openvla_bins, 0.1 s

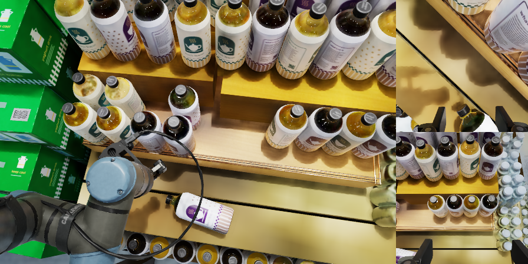R 345 16 236, 11 -17 98, 99 13 -9, 88. L -138 133 749, 2 16 99, 80 -60 8, 58. Camera 953, -6 -32 -95

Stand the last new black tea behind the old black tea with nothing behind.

128 128 128 128 128 128 255 131 141 146 108 137 98 169
